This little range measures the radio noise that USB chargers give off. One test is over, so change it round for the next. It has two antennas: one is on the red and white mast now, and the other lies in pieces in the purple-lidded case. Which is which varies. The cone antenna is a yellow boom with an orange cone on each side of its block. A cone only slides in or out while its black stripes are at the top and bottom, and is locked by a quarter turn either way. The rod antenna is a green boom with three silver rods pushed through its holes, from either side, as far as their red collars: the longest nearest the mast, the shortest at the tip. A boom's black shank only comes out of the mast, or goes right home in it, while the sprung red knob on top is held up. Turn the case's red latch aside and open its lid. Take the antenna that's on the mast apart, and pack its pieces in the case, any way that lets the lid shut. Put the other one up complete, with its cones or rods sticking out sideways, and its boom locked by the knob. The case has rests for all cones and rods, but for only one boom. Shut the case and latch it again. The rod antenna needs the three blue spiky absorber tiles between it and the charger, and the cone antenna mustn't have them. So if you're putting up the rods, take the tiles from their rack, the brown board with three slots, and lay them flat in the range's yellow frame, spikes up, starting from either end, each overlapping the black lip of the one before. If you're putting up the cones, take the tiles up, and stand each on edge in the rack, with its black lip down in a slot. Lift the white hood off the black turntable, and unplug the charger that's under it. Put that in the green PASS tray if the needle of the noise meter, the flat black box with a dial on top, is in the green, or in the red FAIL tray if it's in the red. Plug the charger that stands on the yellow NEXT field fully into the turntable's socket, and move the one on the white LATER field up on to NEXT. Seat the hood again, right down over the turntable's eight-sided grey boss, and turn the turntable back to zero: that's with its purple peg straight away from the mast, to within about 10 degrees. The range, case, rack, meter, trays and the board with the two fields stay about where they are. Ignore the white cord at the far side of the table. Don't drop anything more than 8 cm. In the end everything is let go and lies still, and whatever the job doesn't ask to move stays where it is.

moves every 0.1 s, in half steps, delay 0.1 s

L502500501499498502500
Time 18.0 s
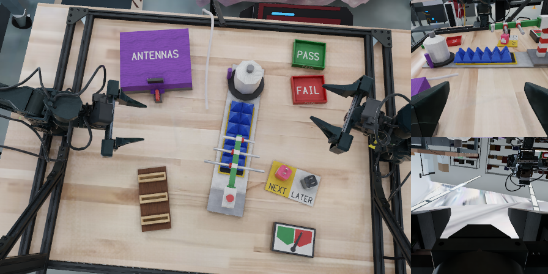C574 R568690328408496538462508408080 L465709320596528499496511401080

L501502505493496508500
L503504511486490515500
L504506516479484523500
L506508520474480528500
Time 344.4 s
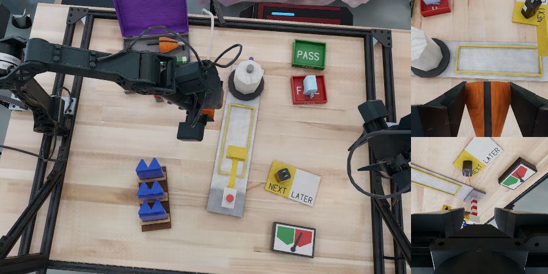C574 R581682290446582478535498406041 L508702322555583499486508401042

L504474400498506496490
L499480427497504498490
L498488457
L500496484
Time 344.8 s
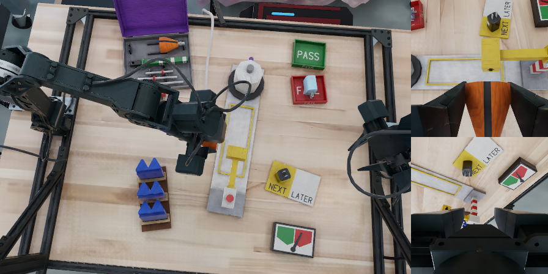C574 R581682290446582478535498406041 L509698304557582495482506402042

hold
hold
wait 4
L505498499
L522494495
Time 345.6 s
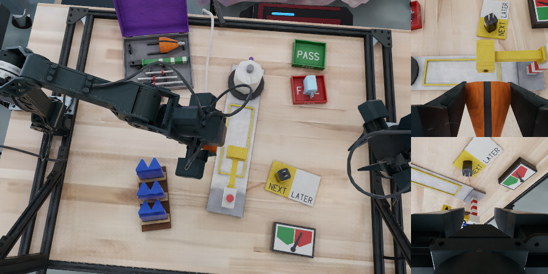C574 R581682290446582478535498406041 L509697303557582495482506402042

L544488489499502497490
L563484484
L577484481498502496490
L585486479
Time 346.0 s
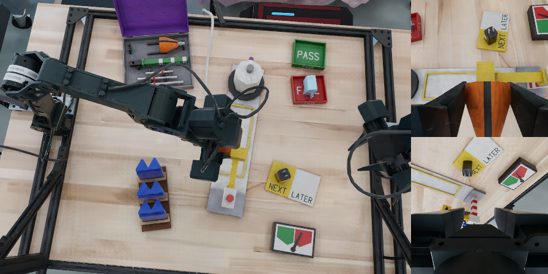C574 R581682290446582478535498406041 L517696301558581495482507402042

L588492478498502496490
L586498482499504495490
L579506482
L568508485498502496490
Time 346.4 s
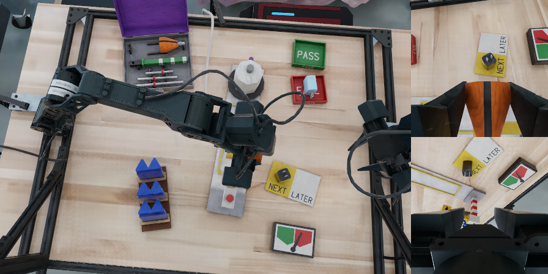C574 R581682290446582478535498406041 L534695297560580493481506402042

L554510488
L540508492
L525506494498502499490
L510504499
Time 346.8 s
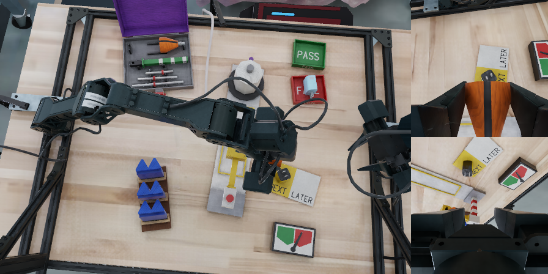C574 R581682290446582478535498406041 L546697294561579491479505402042

hold
hold
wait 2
L502526501502498504490
L502578508504496509490
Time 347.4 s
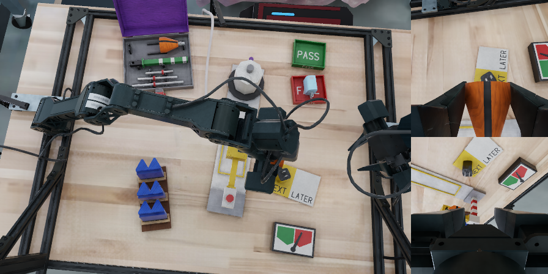C574 R581682290446582478535498406041 L547698294561579490479504402042

L501592510504496512490
L499558506502498508490
L501512503
hold
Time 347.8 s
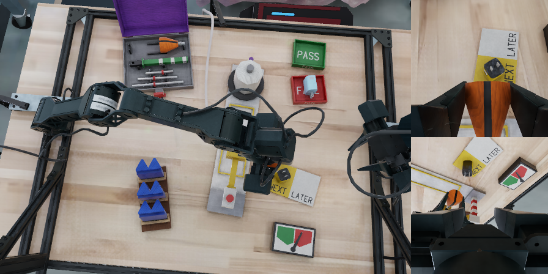C574 R581682290446582478535498406041 L547711296556583493480506402042

hold
hold
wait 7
L496500500
L493498503
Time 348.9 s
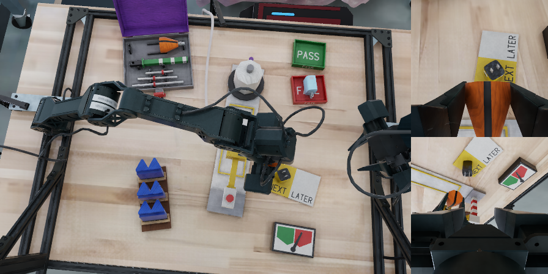C574 R581682290446582478535498406041 L547711296556582493480505402042

L492500502
L493500500
L493500500
L495502501500498500490
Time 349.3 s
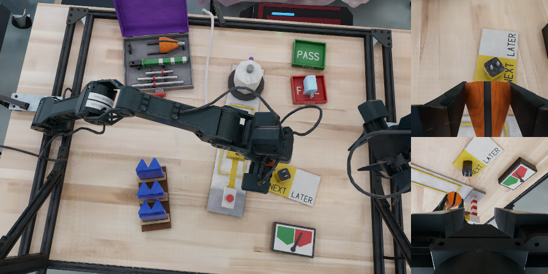C574 R581682290446582478535498406041 L545711296556582493480505402042

L493502503
L493500503500496500490
L493502503
L492500505
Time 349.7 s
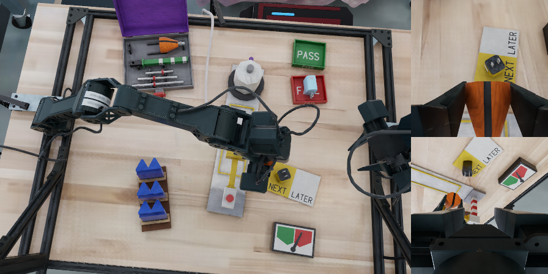C574 R581682290446582478535498406041 L544711296556582494482505402042

L493500503499498502490
L492502502
L493500503
L492502502
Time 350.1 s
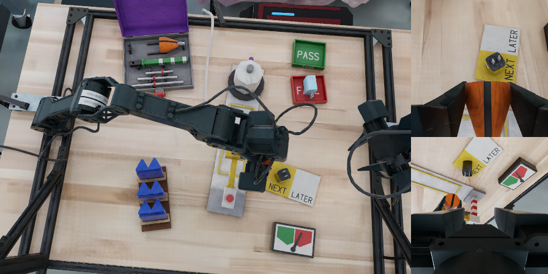C574 R581682290446582478535498406041 L543711297556583495483505402042

L493500500
L492500502500498500490
L492500502
L492502502
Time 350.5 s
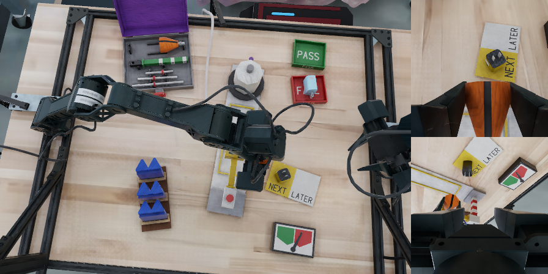C574 R581682290446582478535498406041 L541711297556583495484505401042

L493500500
L493500503
L493500503
L493500500
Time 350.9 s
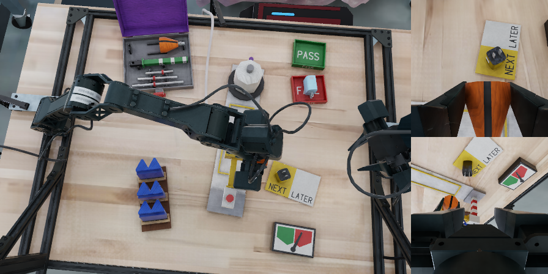C574 R581682290446582478535498406041 L540711298556583495484505401042

L493502500
hold
L500500500
hold
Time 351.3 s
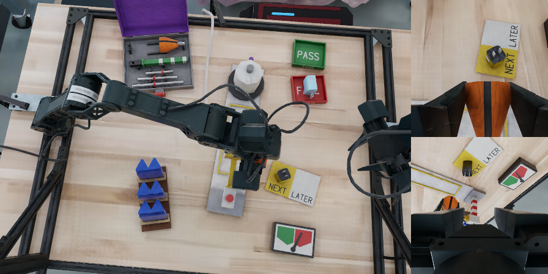C574 R581682290446582478535498406041 L539711298556582495484505401042

hold
hold
hold
L500500500485502502490
L499500497467502504490
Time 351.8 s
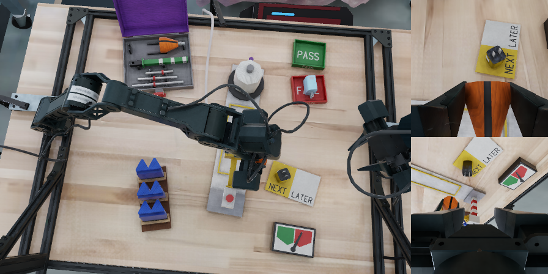C574 R581682290446582478535498406041 L539710298556583494484504401042

L500500500459502506490
L498500499459502506490
L498500499461502507490
L498502499461502507490
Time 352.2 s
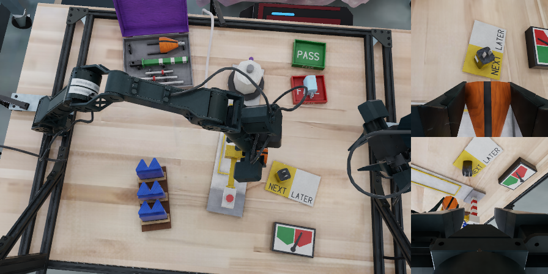C574 R581682290446582478535498406041 L539711297553580472485477404042

L499498497459502506490
L500502500459502506490
L498500499461502507490
L498500499461502507490
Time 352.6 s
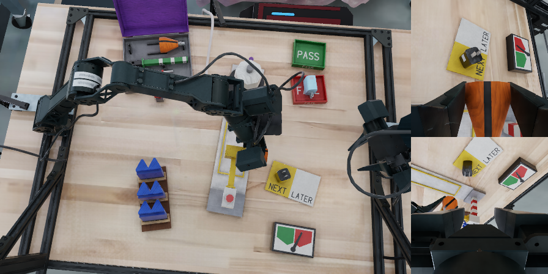C574 R581682290446582478535498406041 L539711297550571450486450414042

L500500500461502507490
L500502500459502506490
L498500499459502506490
L499500502461500507490
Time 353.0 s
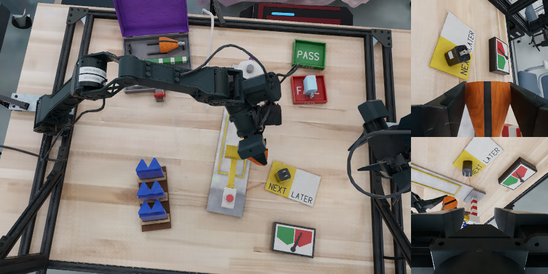C574 R581682290446582478535498406041 L539711296547557432489428432042

L499502502461502507490
L500502500461502507490
L500500500459502506490
L500498500459500506490
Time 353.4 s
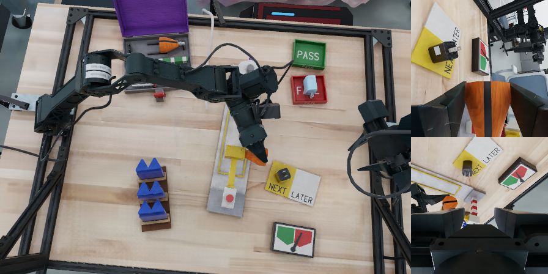C574 R581682290446582478535498406041 L539711296544538419492411454042

L499502502461500507490
L499500502461502507490
L499498502459502506490
L499498502459502506490
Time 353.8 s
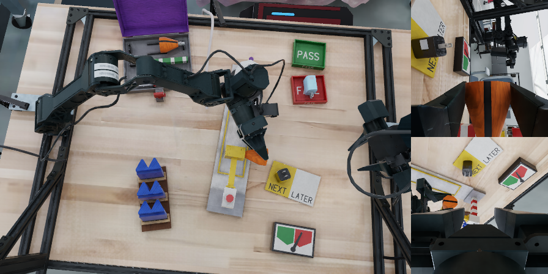C574 R581682290446582478535498406041 L539710296543516411497402480042

L497500501476502504490
L499500502492500502490
hold
hold
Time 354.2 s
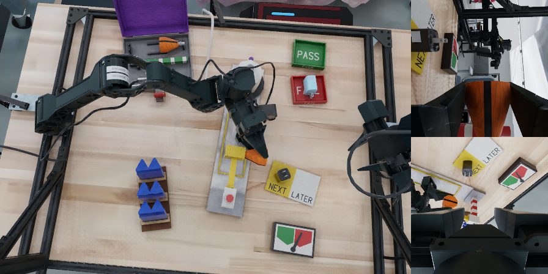C574 R581682290446582478535498406041 L539710295543505410499400495042

hold
hold
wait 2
L500500500500500500533
L500500500500500500533
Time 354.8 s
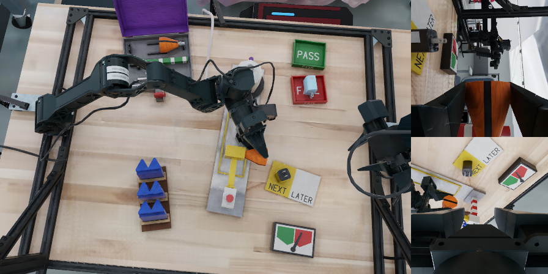C574 R581682290446582478535498406041 L539710295543504410499400495043

L500500500500500500529
L500500500500500500510
hold
hold
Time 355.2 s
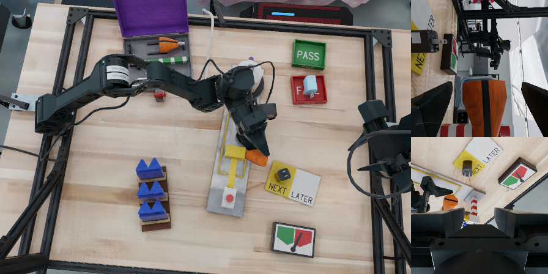C574 R581682290446582478535498406041 L539710296543504410499400495074

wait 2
L497498505503500499500
L494498510507500500500
L492498514508500498500
L493498512508500498500
L494498510
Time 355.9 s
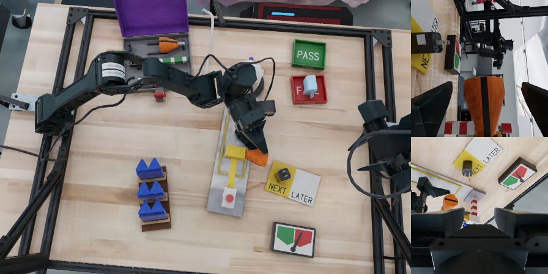C574 R581682290446582478535498406041 L538710298544508410499400491074

L494500510504500500500
L495500509
L495500509504500500500
L495498509505500499500
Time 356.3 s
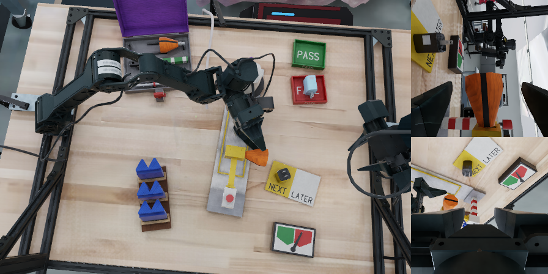C574 R581682290446582478535498406041 L537710300544510411499401488074

L494498506505500499500
L496498507505500499500
L497498505
L496498507503500499479
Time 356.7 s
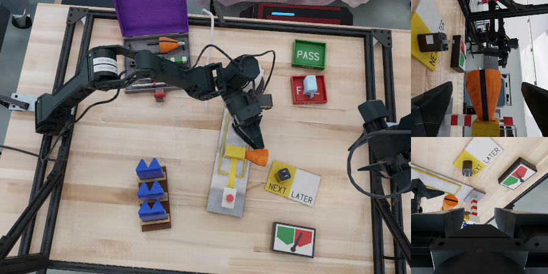C574 R581682290446582478535498406041 L536710302544513411498401484074

L496498507504500500479
L495498509504500500486
L495498509
L496496507503500499500
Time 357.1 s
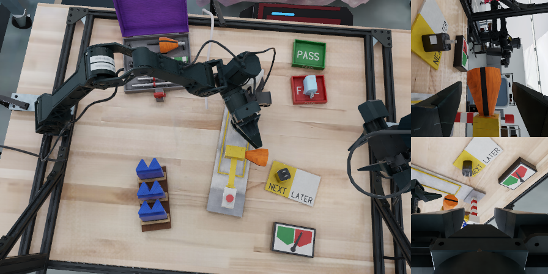C574 R581682290446582478535498406041 L536710303544515411498402482053

hold
hold
hold
hold
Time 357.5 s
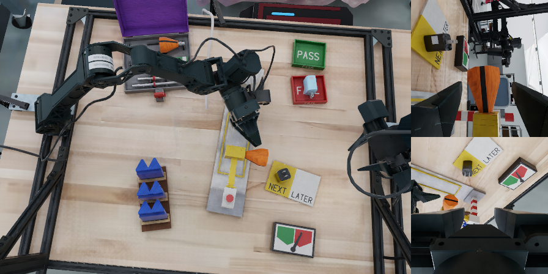C574 R581682290446582478535498406041 L535709304544516412498402481053

hold
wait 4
L497496510503498499500
L484480535509490493500
L465462565516482489500
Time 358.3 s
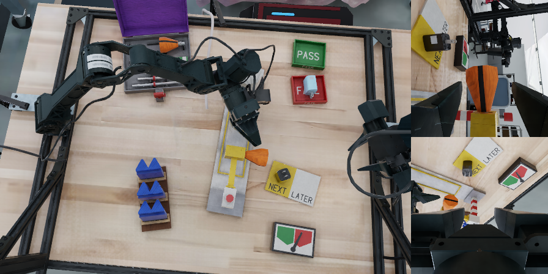C574 R581682290446582478535498406041 L534708305545517412498402480053

L446454586524476484500
L428454592526474483500
L416464585530474485500
L415474570529478487500
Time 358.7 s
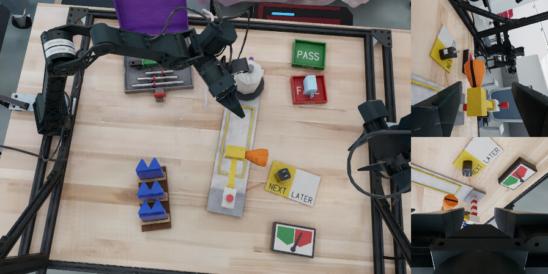C574 R581682290446582478535498406041 L525700320558523422491406466053

L426486553524482491500
L451492531515490495500
L479496511505496499500
L495500501
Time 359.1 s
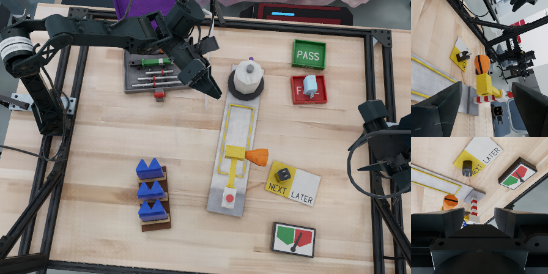C574 R581682290446582478535498406041 L511695331569531434490414450053

hold
hold
hold
L500504504502498501500
L500508516508496498500
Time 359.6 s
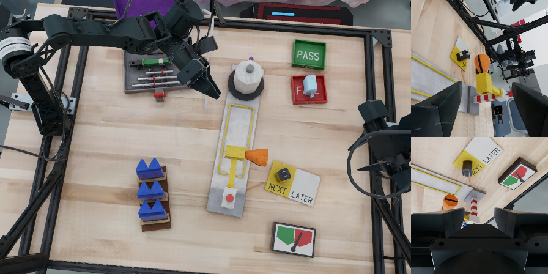C574 R581682290446582478535498406041 L511695331569531434490414450053

L497518536516490496500
L493526554525486497500
L486536566533484496500
L479540578539482498500
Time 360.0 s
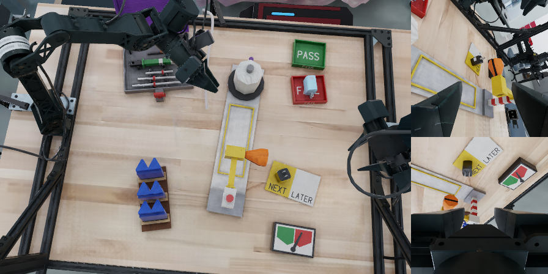C574 R581682290446582478535498406041 L510699339574537444492422438053

L472546588545480499500
L463550597549482504500
L450554598551484508500
L441552598553486513500
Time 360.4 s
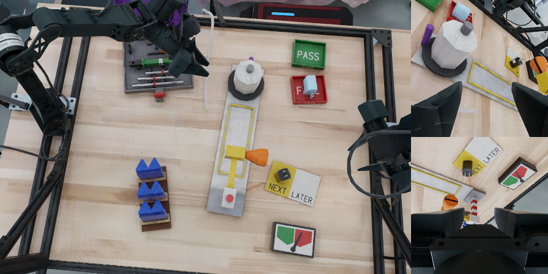C574 R581682290446582478535498406041 L504707355579549464500441419053

L433552592552490518500
L427550587550492521500
L422548579547496523500
L423542570541498525500
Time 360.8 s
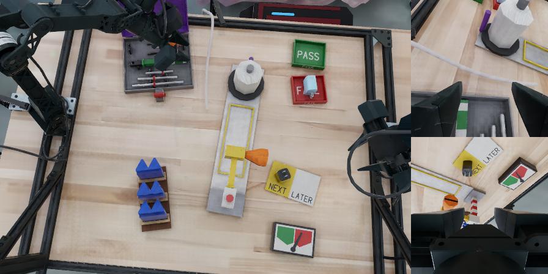C574 R581682290446582478535498406041 L489717375573568492510478403053

L425536558534500525500
L433532546528502524500
L442526535523502521500
L455518524517502515500
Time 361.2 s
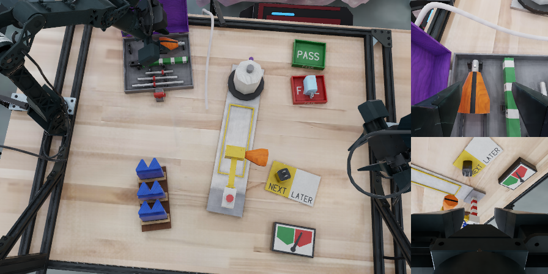C574 R581682290446582478535498406041 L475724386561579508510502401053

L473510514510502511500
L489504507
hold
hold
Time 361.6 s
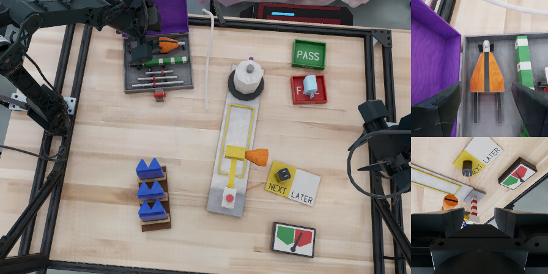C574 R581682290446582478535498406041 L470726389557582512508509401053

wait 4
L501508498
L503512499
L502516501
L503512502
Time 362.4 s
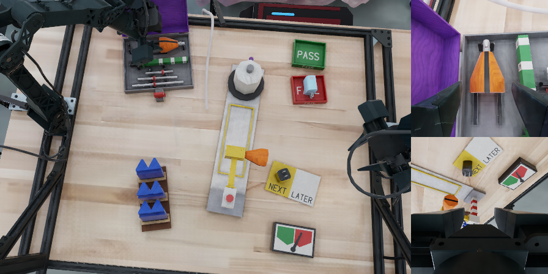C574 R581682290446582478535498406041 L471727389557582512508509401053

L502512501
L502512501
L503510499
L503510499
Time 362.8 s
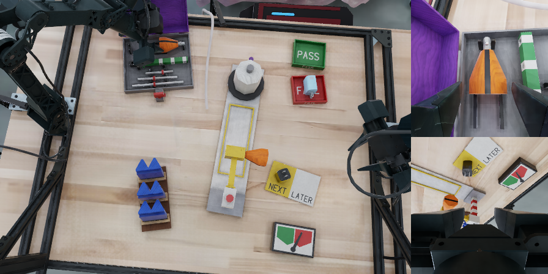C574 R581682290446582478535498406041 L471729389557582512508509401053

L500510500
L500510500
L503512499
L502512501
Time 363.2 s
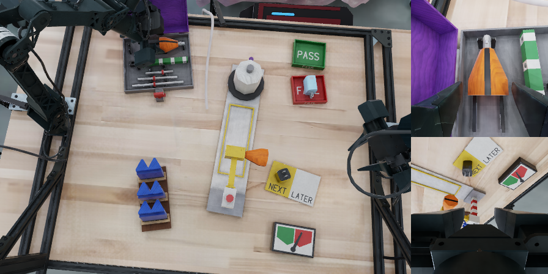C574 R581682290446582478535498406041 L471731389557582512508509401053

L502510501
L502508501
L501510498
L500508500
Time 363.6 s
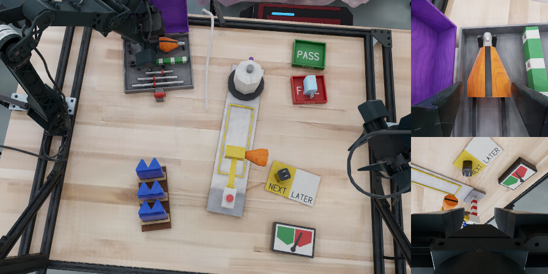C574 R581682290446582478535498406041 L472733389557582512508509401053

L501504498500498500460
L500502500500498500460
L498502499500500500460
L500500500500500500460
